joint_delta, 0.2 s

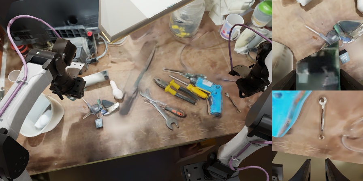R joints -36 103 82 -73 6 -49, 239 -508 119, -12 -3 -99, 23 -97 0, 18. L joints -25 112 104 -76 2 -1, 355 138 163, 8 -7 -99, -42 -91 3, 51. Camera -18 -19 857, 44 -9 -90, -20 -98 0

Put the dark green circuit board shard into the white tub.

R540452454512479539501 L509436511433464606459
